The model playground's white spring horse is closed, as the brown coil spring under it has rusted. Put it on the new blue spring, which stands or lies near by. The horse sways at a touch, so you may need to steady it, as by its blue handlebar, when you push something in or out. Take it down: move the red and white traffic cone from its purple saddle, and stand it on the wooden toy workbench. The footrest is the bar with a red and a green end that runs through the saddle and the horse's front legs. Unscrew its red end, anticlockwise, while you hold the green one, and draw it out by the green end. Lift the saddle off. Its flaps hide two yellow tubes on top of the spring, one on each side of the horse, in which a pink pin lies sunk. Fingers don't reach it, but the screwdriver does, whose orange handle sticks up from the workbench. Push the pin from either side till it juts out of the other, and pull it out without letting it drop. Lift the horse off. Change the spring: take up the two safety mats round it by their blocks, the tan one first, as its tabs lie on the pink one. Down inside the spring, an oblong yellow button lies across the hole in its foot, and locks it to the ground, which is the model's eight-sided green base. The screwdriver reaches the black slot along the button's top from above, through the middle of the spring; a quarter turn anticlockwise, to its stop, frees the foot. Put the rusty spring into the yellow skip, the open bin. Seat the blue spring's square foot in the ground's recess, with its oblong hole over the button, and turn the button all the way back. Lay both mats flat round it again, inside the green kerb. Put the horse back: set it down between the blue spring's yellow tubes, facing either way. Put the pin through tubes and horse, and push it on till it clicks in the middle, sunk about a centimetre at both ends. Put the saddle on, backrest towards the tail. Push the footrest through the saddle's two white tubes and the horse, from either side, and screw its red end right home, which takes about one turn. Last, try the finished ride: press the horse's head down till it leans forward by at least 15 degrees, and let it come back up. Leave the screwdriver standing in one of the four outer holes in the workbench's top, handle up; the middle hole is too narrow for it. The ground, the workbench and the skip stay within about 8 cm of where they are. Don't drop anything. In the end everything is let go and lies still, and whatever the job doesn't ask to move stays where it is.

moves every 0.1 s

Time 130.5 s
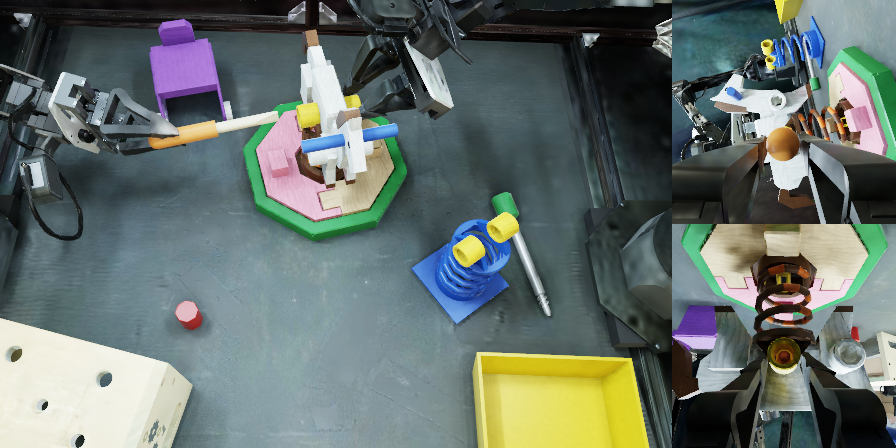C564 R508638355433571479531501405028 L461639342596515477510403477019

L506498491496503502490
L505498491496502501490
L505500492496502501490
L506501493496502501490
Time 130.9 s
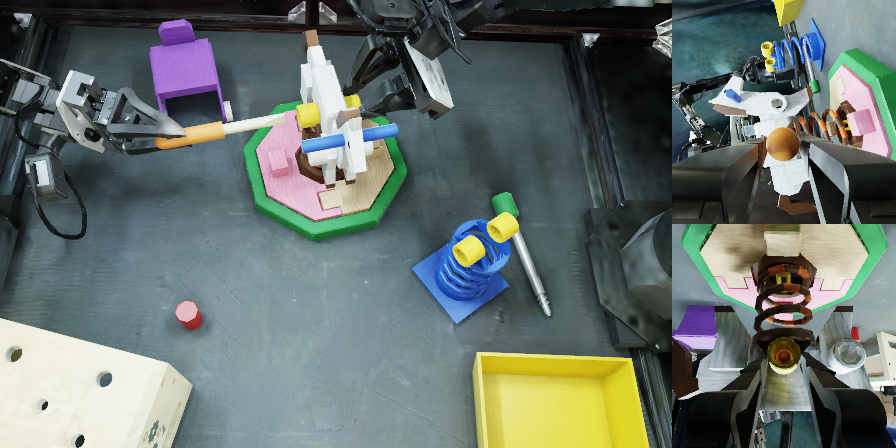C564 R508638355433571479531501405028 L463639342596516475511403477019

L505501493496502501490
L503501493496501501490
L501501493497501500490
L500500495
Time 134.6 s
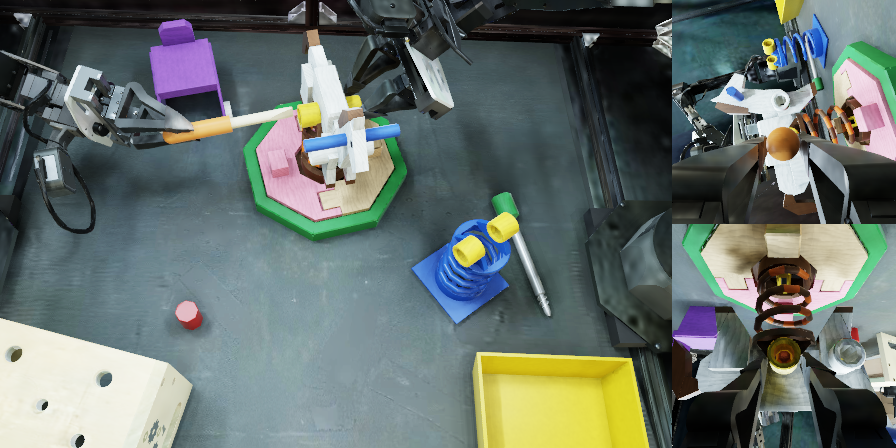C564 R508638356433571479531501405028 L465638343596516475509404475019

L490500494
L490501494
L490501494
L489500494
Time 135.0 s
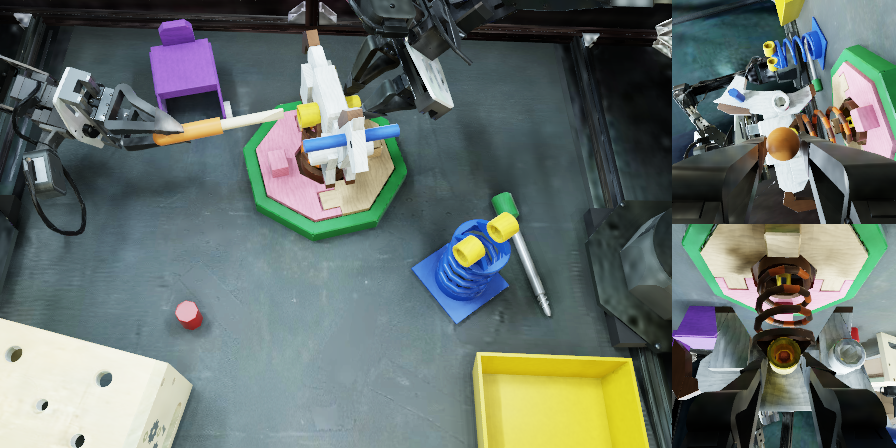C564 R508638355433571479531501405028 L462638343596516475509404475019

L492500494
L495500496
L497501496
L498501498
L499501500500500500490
hold
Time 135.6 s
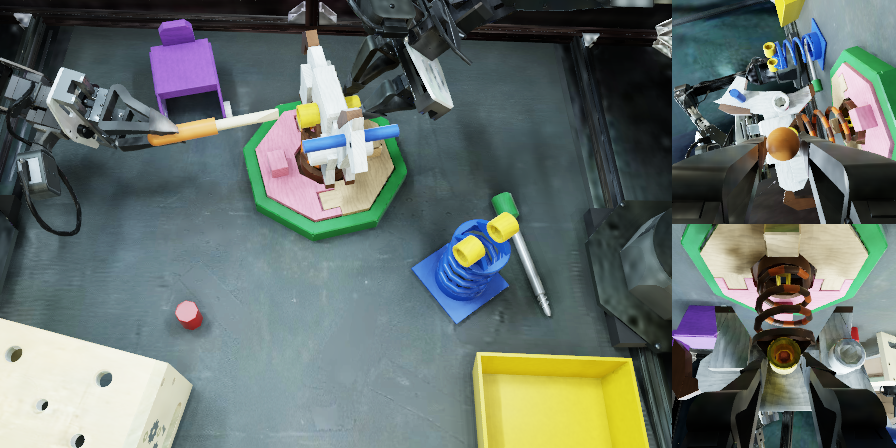C564 R508638355433571479531501405028 L461638342596516475509404475019

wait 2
L499501498
hold
L501499499
L502498499501501500490
L505498499499502501490
L508499498498501502490
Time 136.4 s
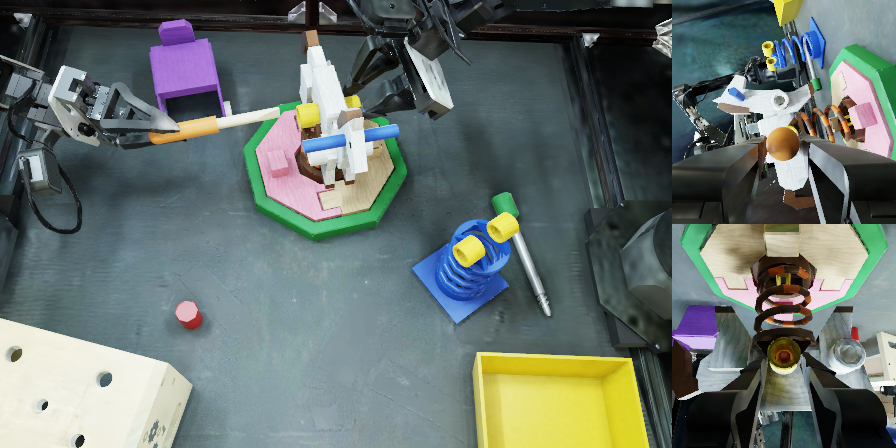C564 R508638355433571479531501405028 L461638343596516475510404474019

L508500497498501502490
L509500496498501502490
L509500498
L508500498498501501490
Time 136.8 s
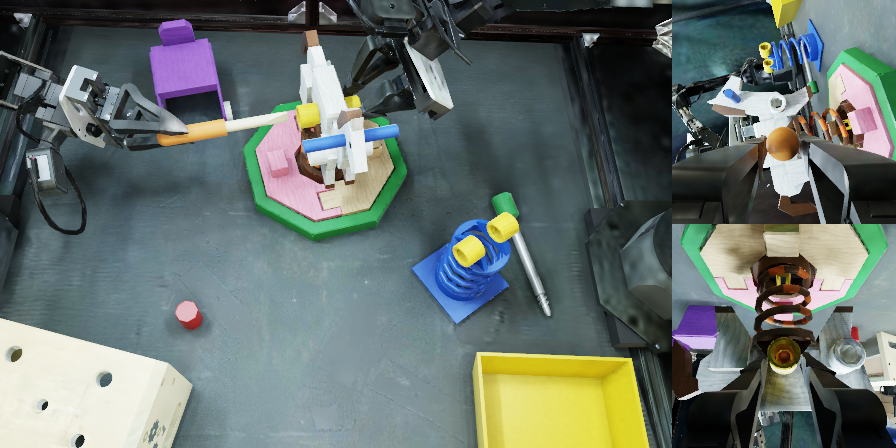C564 R508638355433571479531501405028 L464638343595518475512404476019

L506499498
L504500498
L501501498
L500501498498499501490
L500501498
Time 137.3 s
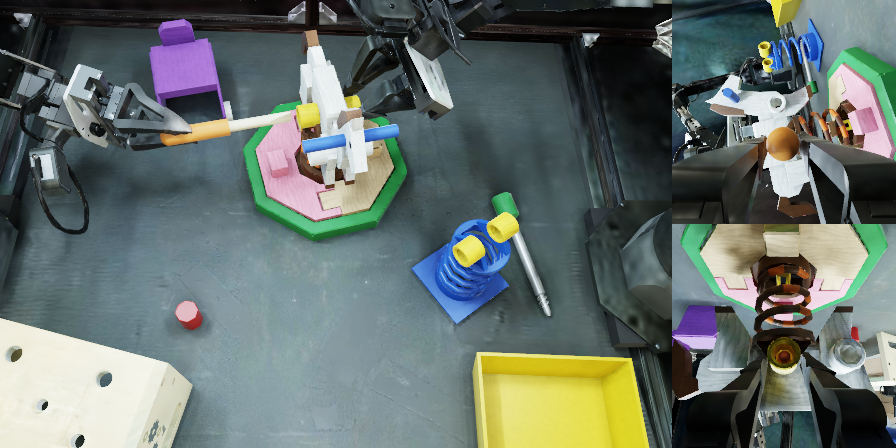C564 R508638355433571479531501405028 L465638343595519475513404477019

L500501498
L500500496
L500500496
L500500496
L500500496
L500501496
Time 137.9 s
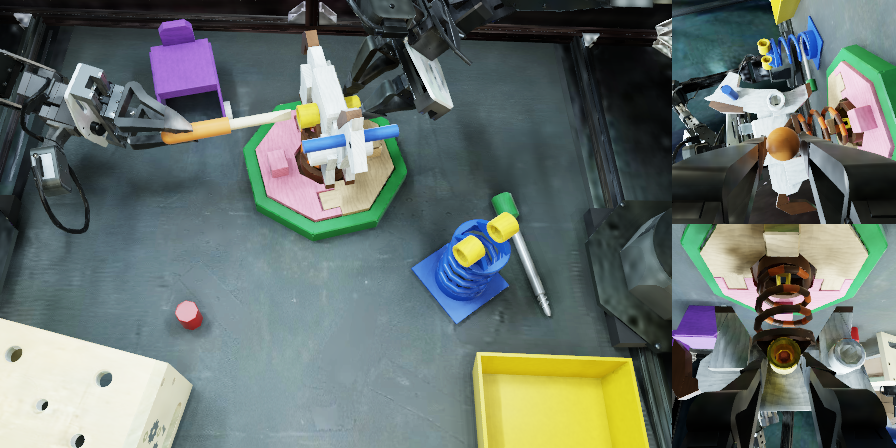C564 R508638355433571479531501405028 L465638343595519476513403478019

L499500495
L500500497
L500500498
hold
L500500498
L501499499500501499490
L503498500501501499490
L504499499501502499490
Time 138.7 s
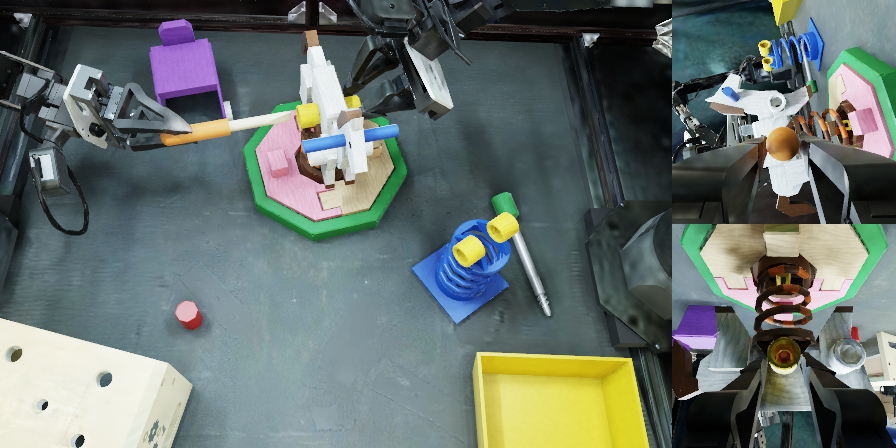C564 R508638355433571479531501405028 L465638343595519475513403478019

L506499499
L507500500501502498490
L507500500501502498490
L507500501
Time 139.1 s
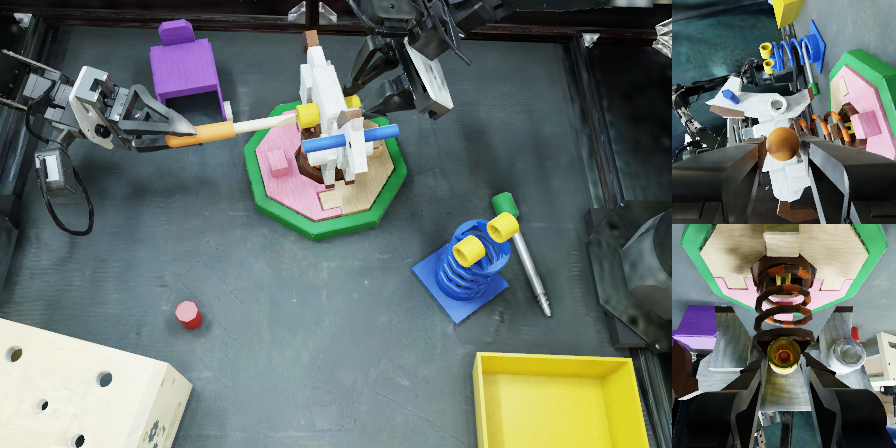C564 R508638355433571479531501405028 L466638342595518474512403478019

L507500502
L507500502
L507499502
L509499502
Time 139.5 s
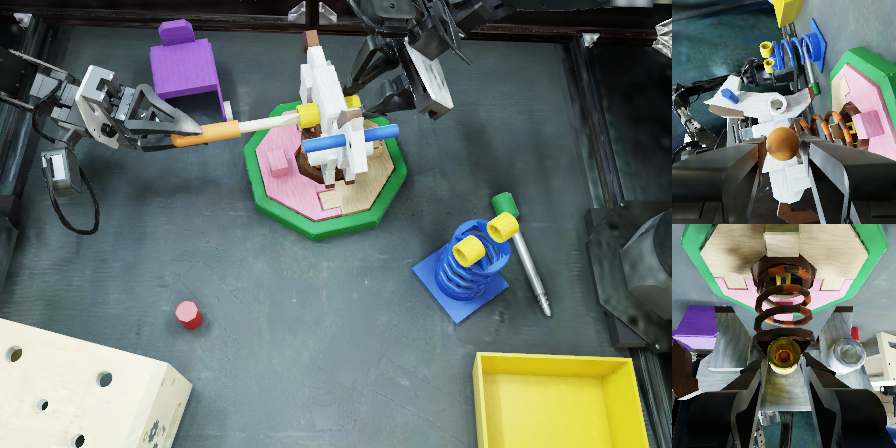C564 R508638355433571479531501405028 L468639343595518474512403478019

L511499502
L510499502
L509499502
L510498502
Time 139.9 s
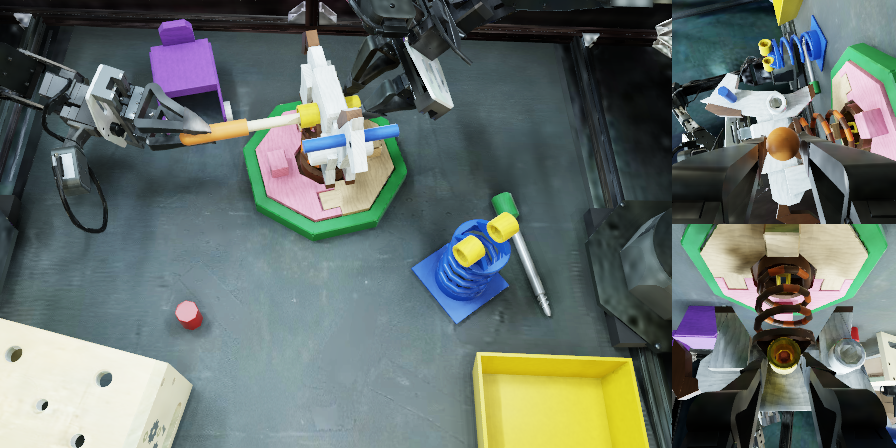C564 R508638355433571479531501405028 L470639343595518474512403477019

L509498502
L510498502
L511499502
L510498502
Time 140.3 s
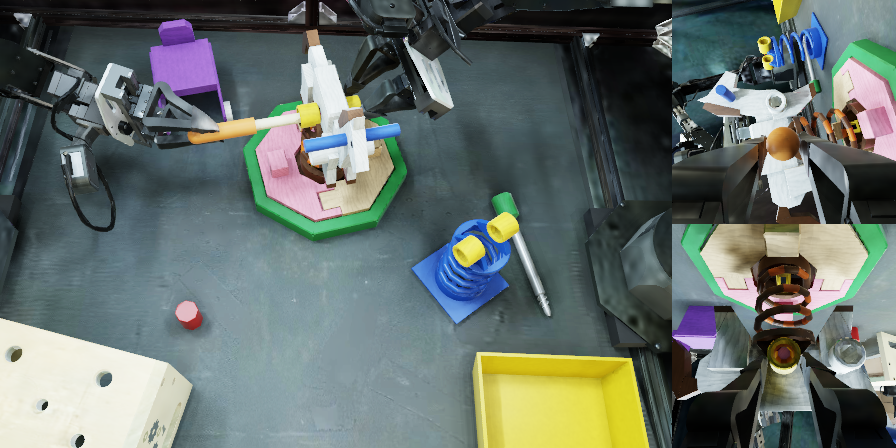C564 R508638355433571479531501405028 L472639344595518474512403477019

L510498502
L511498502
L510498502
L510498501
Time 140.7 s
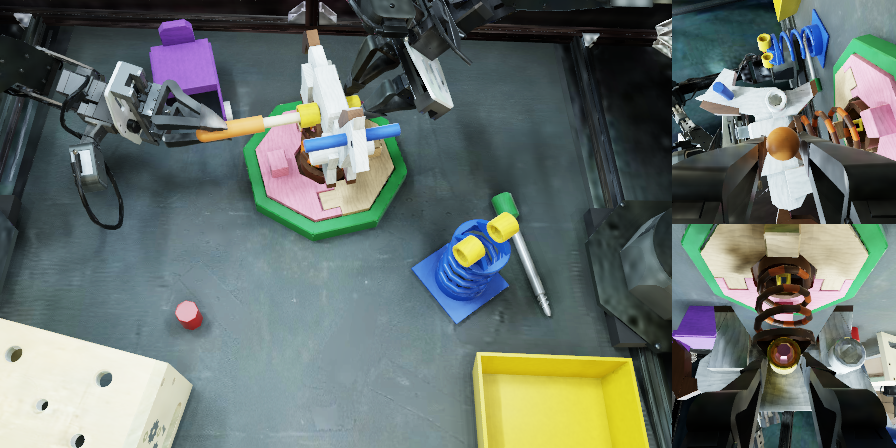C564 R508638355433571479531501405028 L475639345595518474512403477019

L510498502
L510498501
L510498501
L511498502
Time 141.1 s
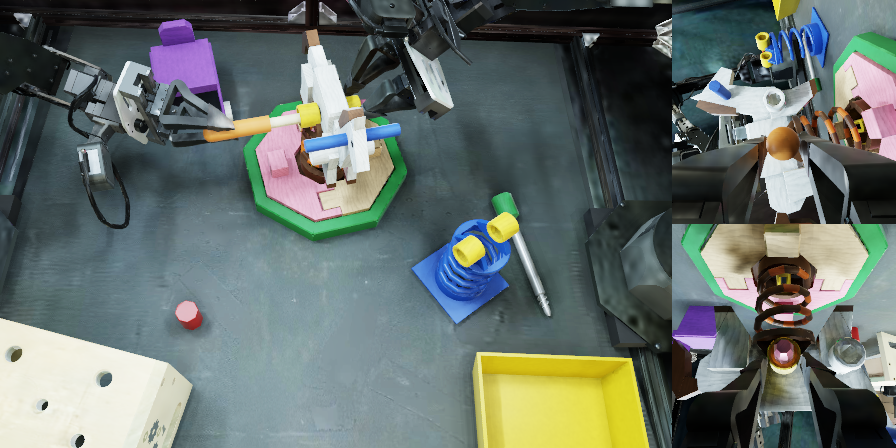C564 R508638355433571479531501405028 L477639345595518474512403478019

L511497502
L508497501
L505496501
L503497500500500500490
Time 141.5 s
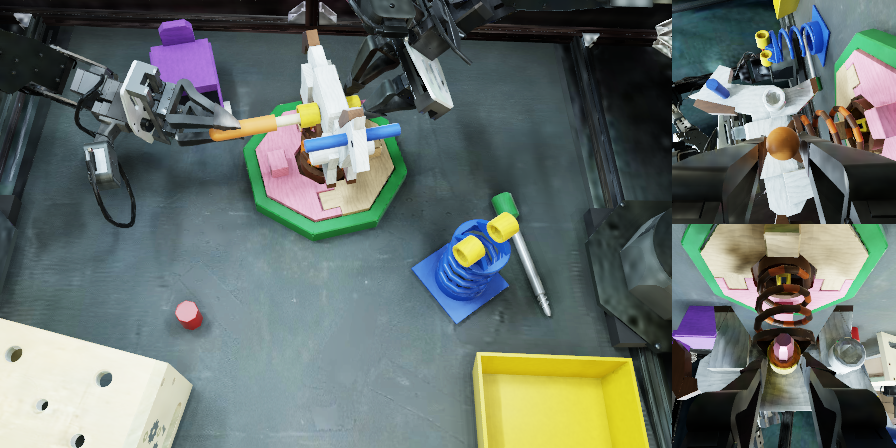C564 R508638355433571479531501405028 L478639346595518474512403478019

L501498499
L501498499
L501498499
L501498499
L501498499
L501498499
L501498499
L501498499
L501498499
L501498499
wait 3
L490499497499500500490
L478499494498500500490
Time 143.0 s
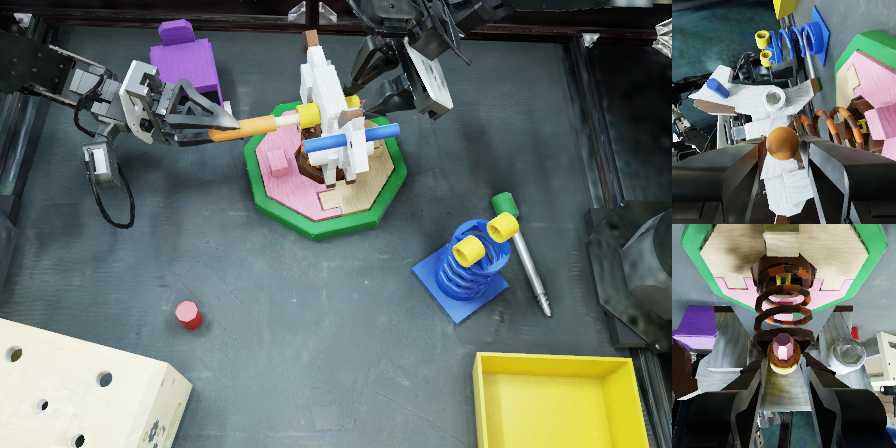C564 R508638355433571479531501405028 L477639345595518474513403478019

L471499492
L470499491
L470499492
L471499492
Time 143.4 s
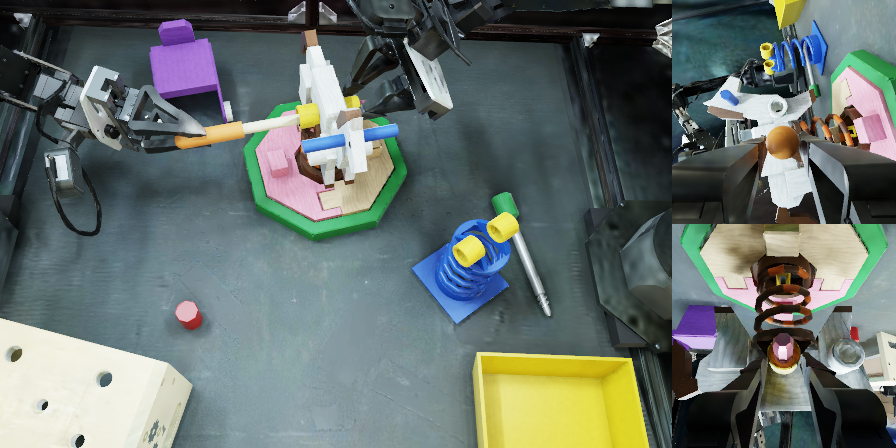C564 R508638355433571479531501405028 L467638342595518473512403479019

L476495490507503499490
L482492488513507498490
L489490487517509497490
L493490488518510497490
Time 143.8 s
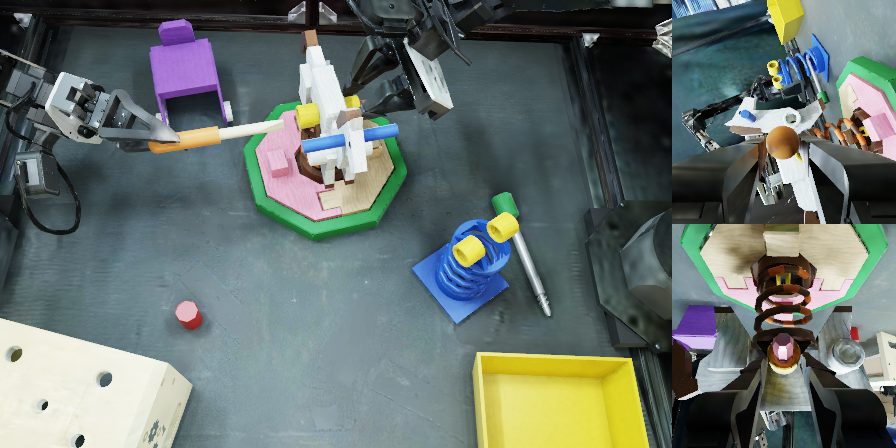C564 R508638355433571479531501405028 L462635338593519468506407463019

L496490488519511497490
L497490489520511497490
L498490490521511497490
L499490489520511496490
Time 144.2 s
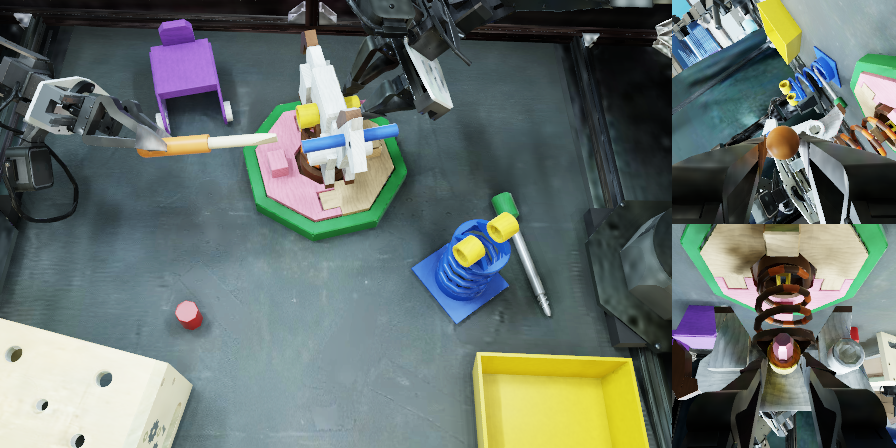C564 R508638355433571479531501405028 L461631333589524461496419442019

R501500500499500500514 L499490489520512496490
R500500501500500500514 L499491490520512496490
R508497503499500505512 L499491491520511497490
R515494507499500510500 L499491491520511496490
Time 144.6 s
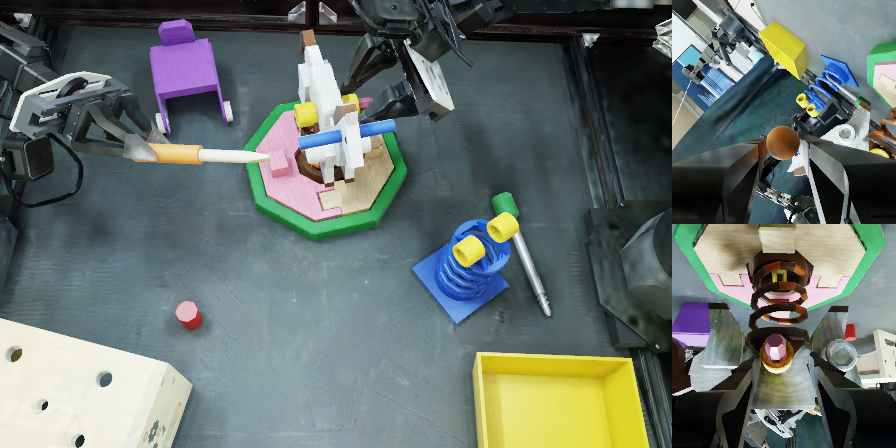C564 R508638354431568476533501406040 L460627329584529455483435426019

R523493509498501513500 L499492491520512496490
R525491511497502514500 L499493491520512496490
R524491510497502514500 L500493492520512496490
R522492508497502514500 L500492492520512496490
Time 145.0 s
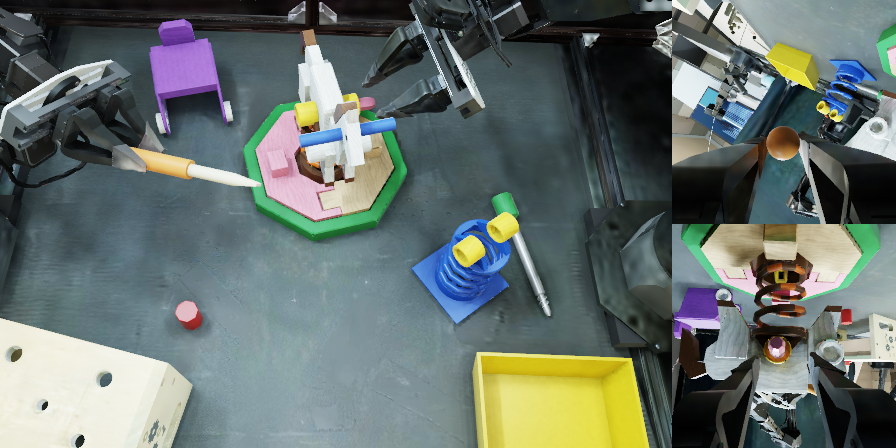C564 R515635357421555474533503406040 L459624325579536450468455417019

R515495505498502509500 L500492493520512495490
R508499502499501504500 L500493493519512495490
R504499501 L500493493519513495490
R503500501 L500493492519513495490
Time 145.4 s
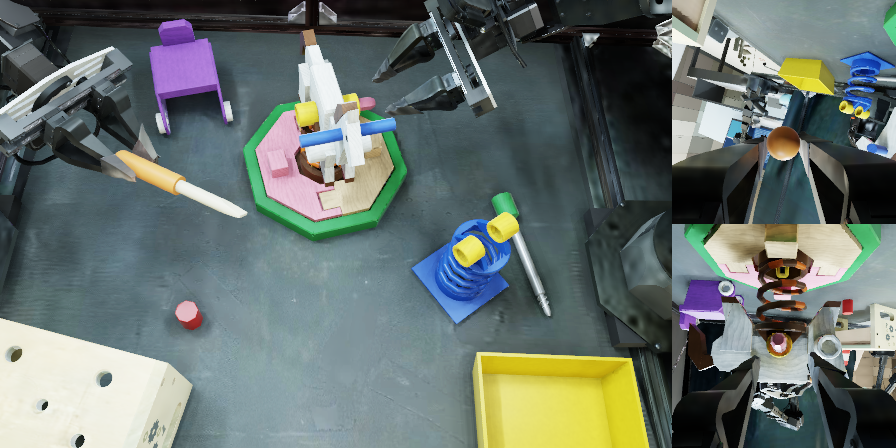C564 R517634357418550474532503405040 L459621321573543447452476415019

R503500502 L500493493519513495490
R503500502 L500493493519513495490
R504500501 L501493493519513495490
R503501502 L501493493519514495490
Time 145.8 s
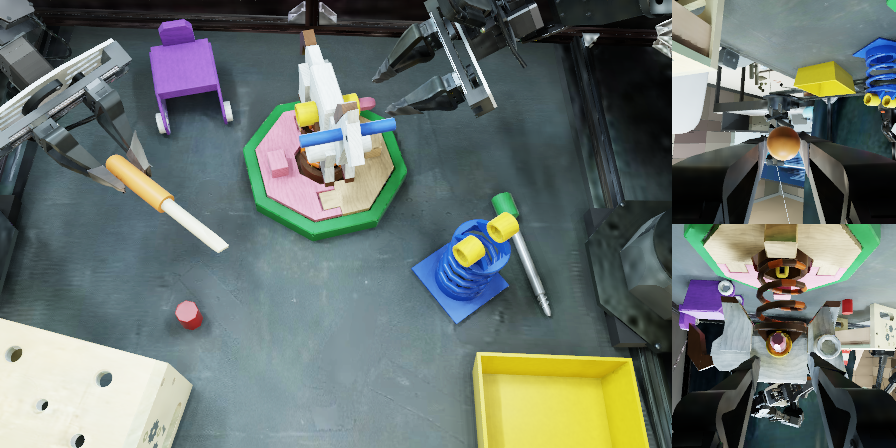C564 R517634357418550474532503405040 L458619317567551445438497422019

R504501502 L501493493519514494490
R504501502 L501493494519514494490
R504501502 L502496498513509496490
R504500502 L502496499511508496490
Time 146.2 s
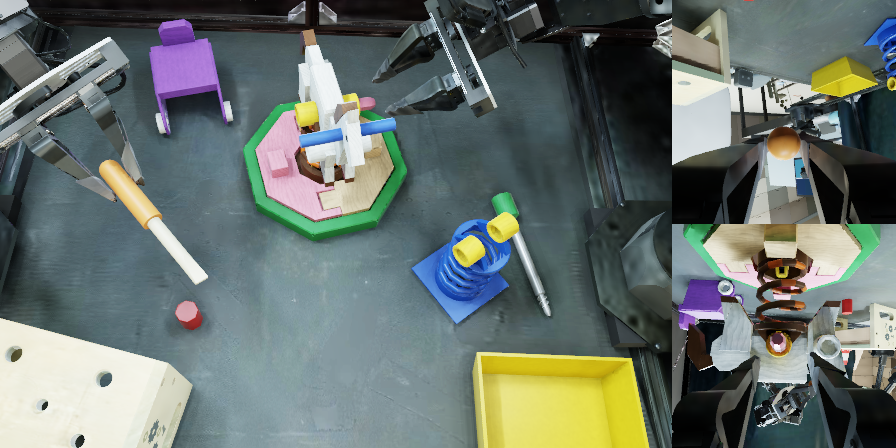C564 R517634357418550474532503405040 L457617313562556445428513432019

R504501502 L503496499511508496490
R502500501 L503495498512509496490
R502500501 L503495497512509495490
R502500501 L503494498512510495490
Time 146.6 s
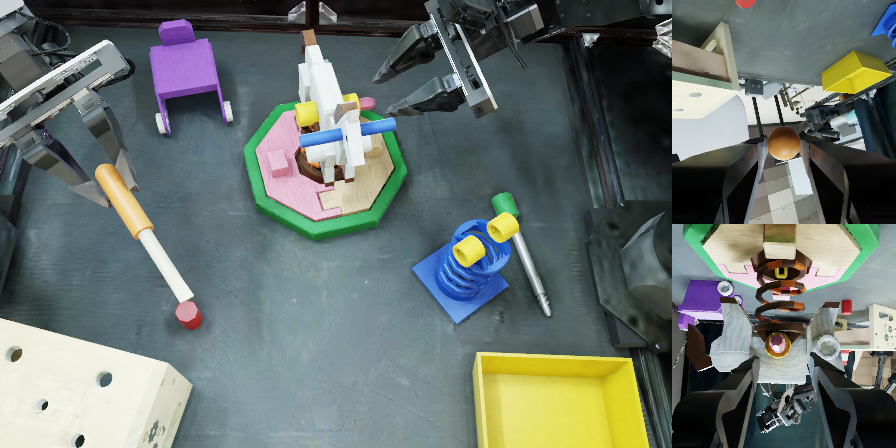C564 R517635357418550473533504406040 L457615311559560446422523442019

R502499502 L503494498512510495490
R503500502 L503496500509507496490
R502499502 L504497502505503497490
R502499502 L504498504503501498490
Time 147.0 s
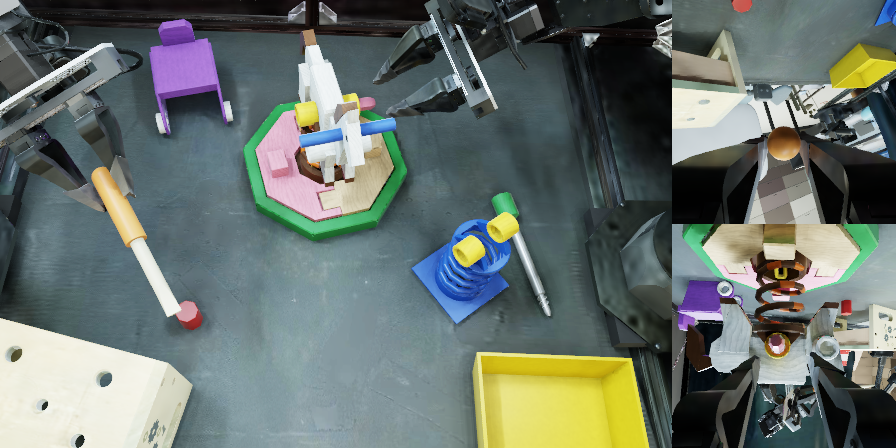C564 R518635357418550473533503406040 L456614309556563446418531451019

R502499502 L505498505
R502499502 L504499505
R502499502 L505498505
R502499502 L505498505
R502499502 L505498505
R501499502 L505499505
L505499505
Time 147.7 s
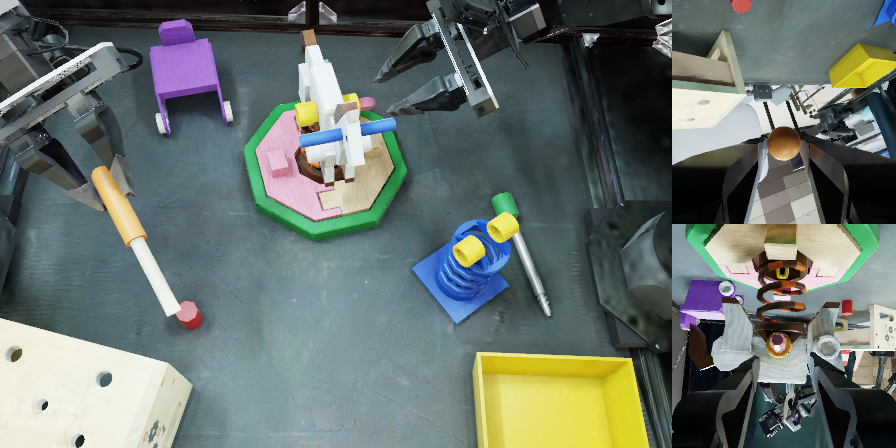C564 R518635357418550474532504405040 L456614309556563446418532452019

L505499505
L505499505
L504497500507505497490
L503495496513511495490
L501494492516515494490
L501492491517516493490
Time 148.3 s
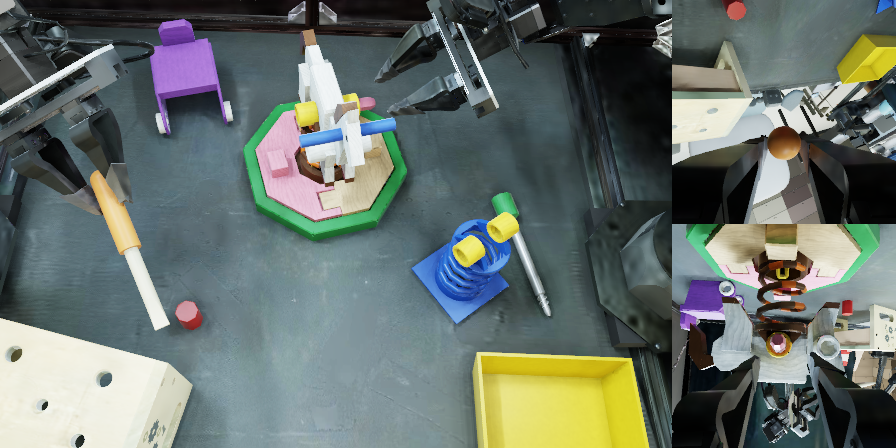C564 R518635357418550474532504405040 L456613307553567448415540464019

L501492492517516493490
L501493492516516493490
L501493491516516493490
L501492492516516492490
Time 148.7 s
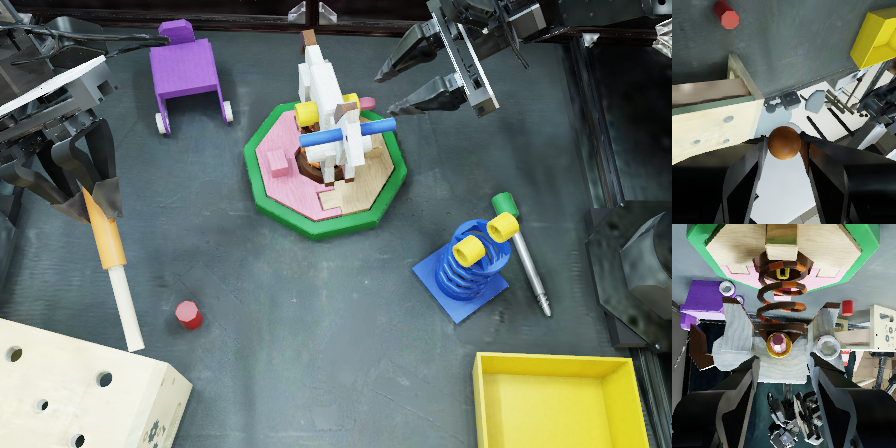C564 R518635357418550474532504405040 L456611303548572451414550489019

L501492492516517492490
L502493492516517492490
L502493492516516492490
L502493491516517492490
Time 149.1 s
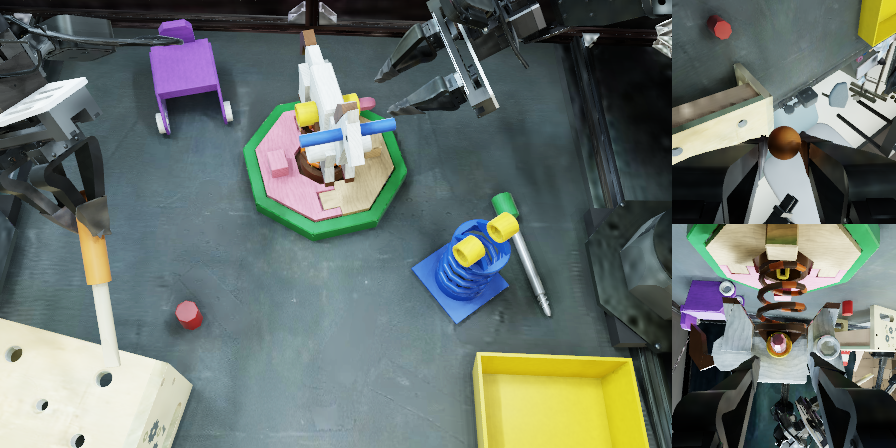C564 R518635358418550474532504405040 L455609298545577455420557520019

L502492491516517491490
L502492491515517491490
L503492492515517491490
L503492492515517492490
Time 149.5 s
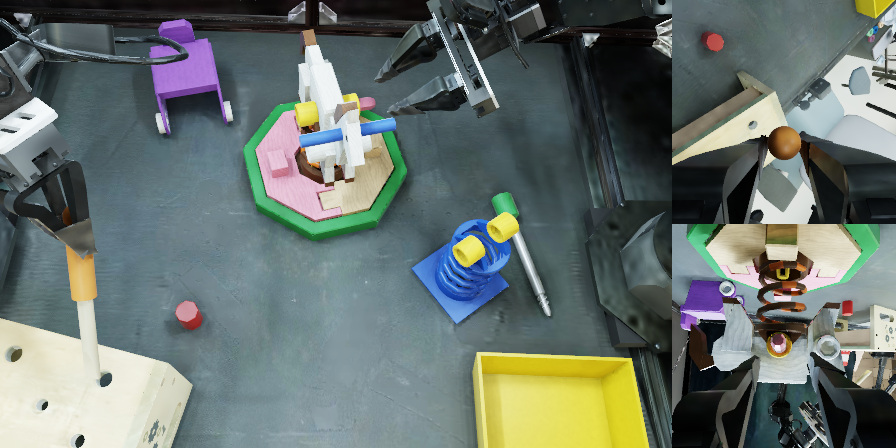C564 R518635358418550474532504405040 L454607293543581459433559545019

L503493491515517492490
L502493490515518491490
L503493490515518491490
L504493491514518491490
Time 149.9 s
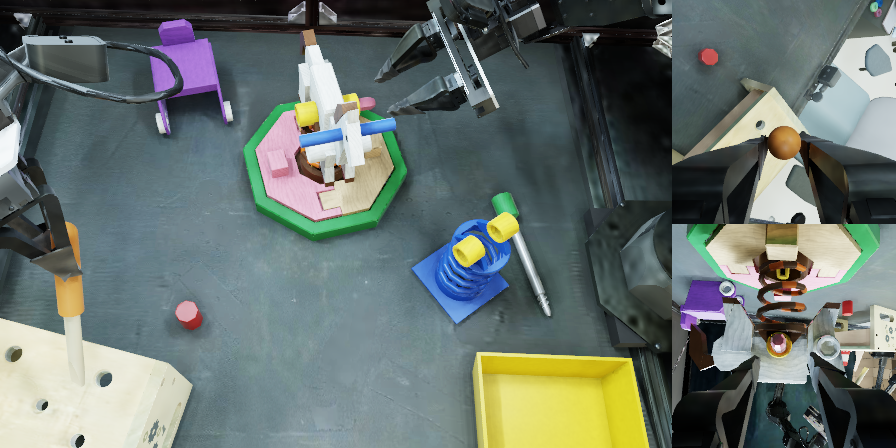C564 R518635358418550474532504405040 L453605289541583463447555564019

L504493491514518491490
L504493491514517491490
L504494490514518491490
L504494489514518491490
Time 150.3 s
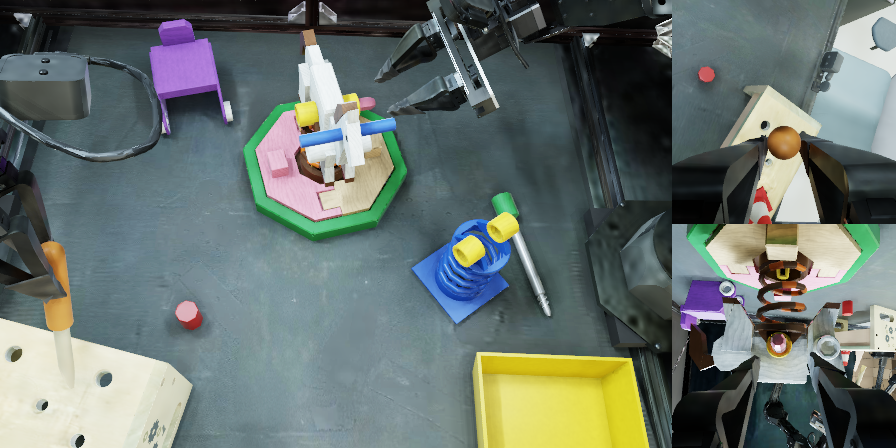C564 R518635358418550474532504405040 L451604284541585466468548582019

L504494490514518491490
L504494489514518490490
L505496489514518491490
L505496489514518491490
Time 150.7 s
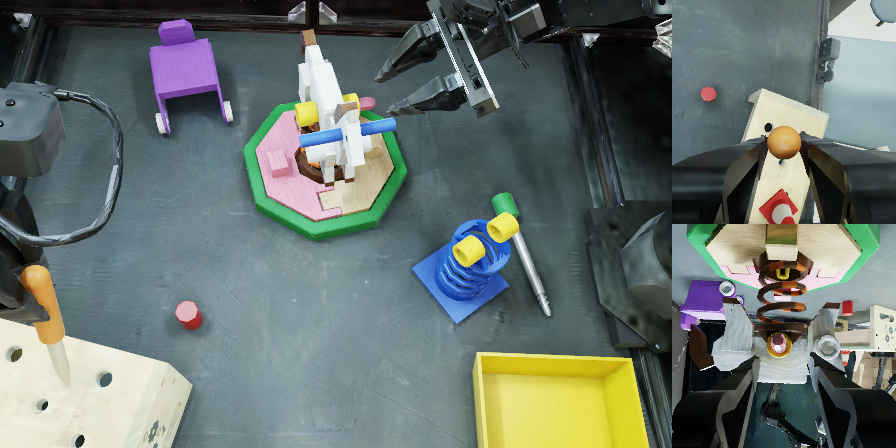C564 R518635358418550474532504405040 L450603279542586471494535594019

L505496489514518491490
L505495489513517491490
L505496493509512493490
L506496494508510494490
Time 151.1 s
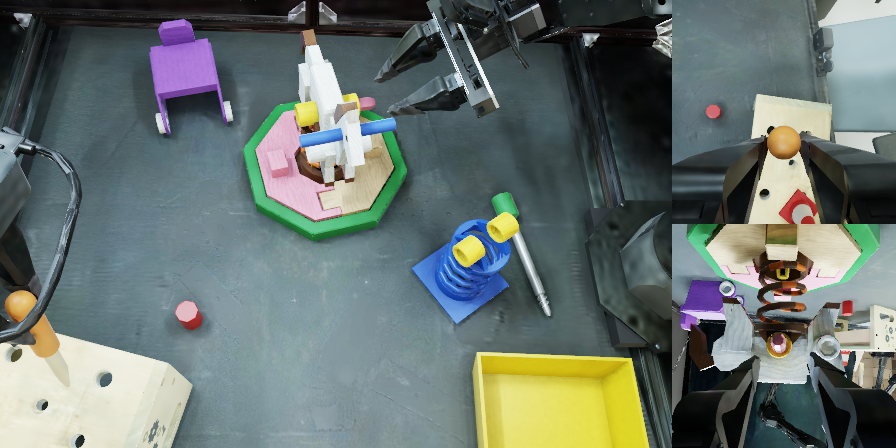C564 R518635358418550474532504405040 L449603275544586474513523596019

L506497495509510494490
L505496492509511493490
L506497494506508495490
L506497495506508495490
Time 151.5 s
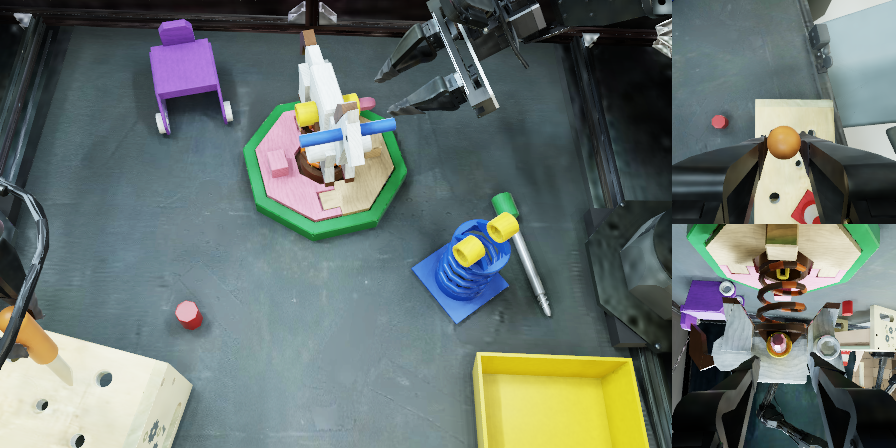C564 R518635358418550474532504405040 L449603273545586476525514596019

L506497495508509494490
L505496493507509494490
L505496495505506495490
L507497499502502497490
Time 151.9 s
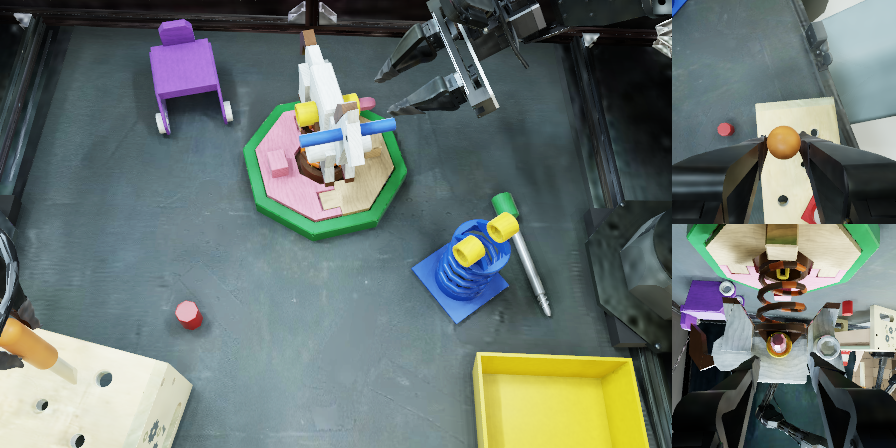C564 R518635358418550474532504405040 L448603271546586477533507594019

L507497500
L507497500
L506497501
L506497501
L506497501
L506497501
L507497500
L506497501
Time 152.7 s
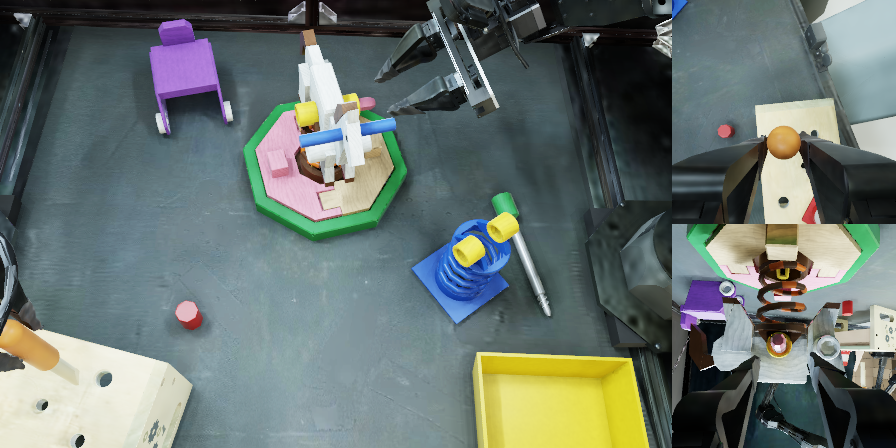C564 R518635358418550474532504405040 L448603271547585477534506594019

L505498501
L505498501
L505498501
L505498501
L504497501
L504497501
L504497501
L505498501
L505498501
L504497501
L504497501
L504497501
L504497501
L504498501
L504498501
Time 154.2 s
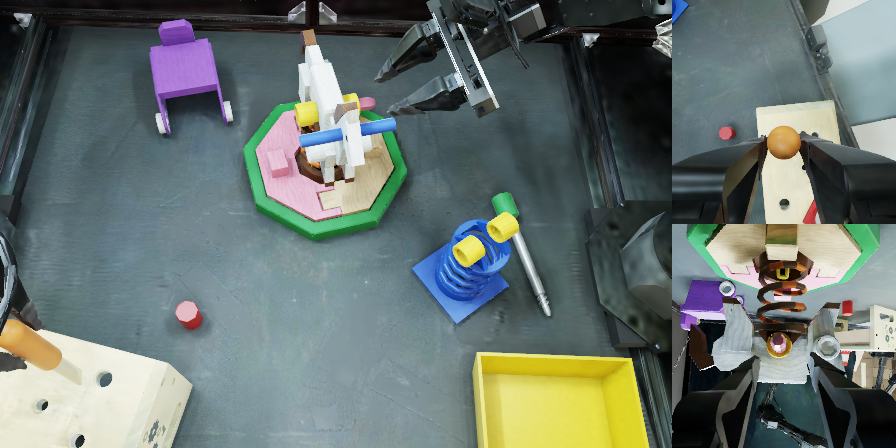C564 R518635358418550474532504405040 L449602271547585477534506594019

L503499501
L503499501
L502499501
L501502502
L499505503501500500490
L498508504502500502490
L497508504
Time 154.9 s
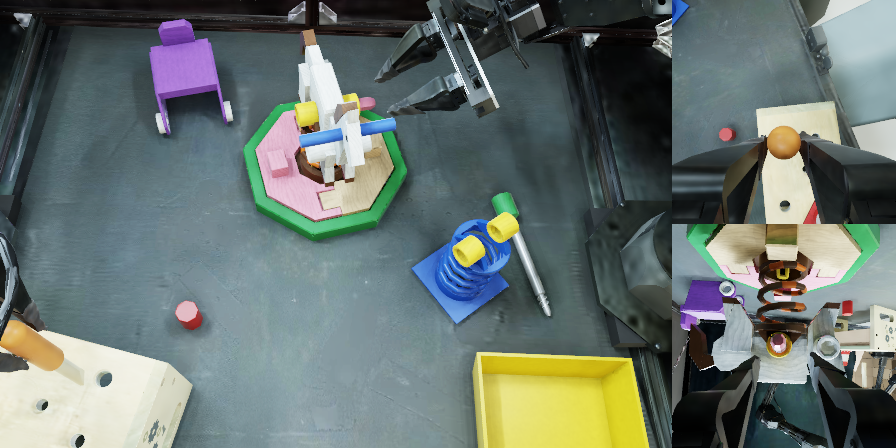C564 R518635358418550474532504405040 L449602271548585477534506594019

L499510505502500501490
L500512505502500500490
L500510504
L501510504502500499490
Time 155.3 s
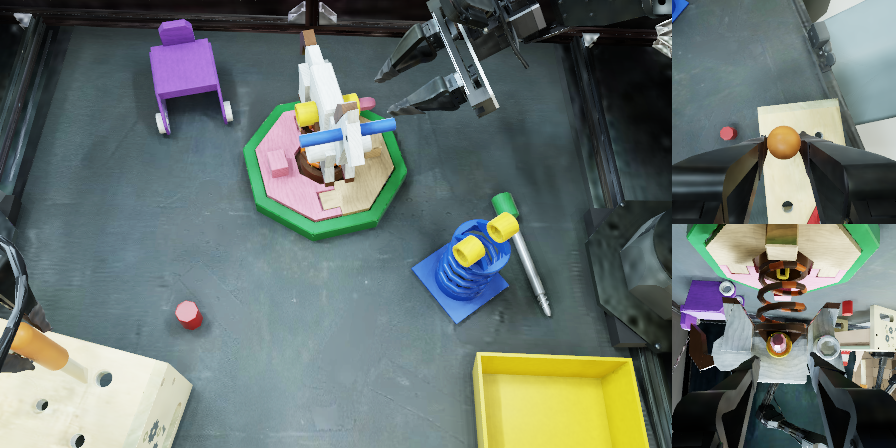C564 R518635358418550474532504405040 L449605271547585478535505594019

L502511505
L501509504
L500510504
L501510505502499500490
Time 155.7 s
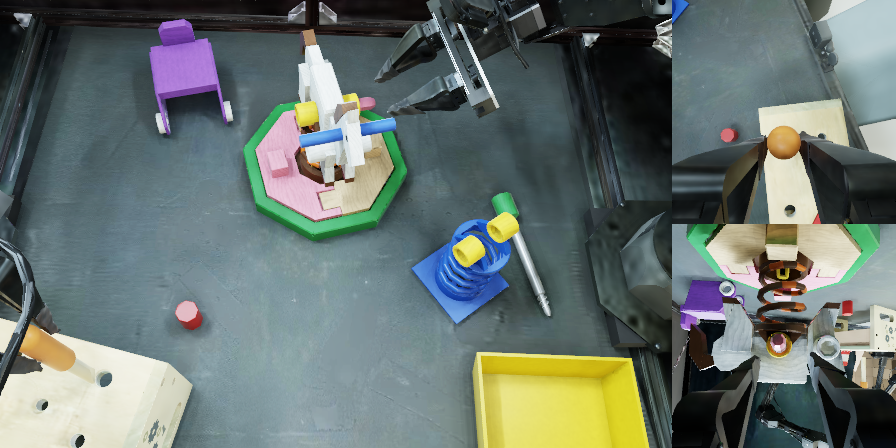C564 R518635358418550474532504405040 L450607272548585479535503594019

L501509504
L500509504
L500512503
L499511503
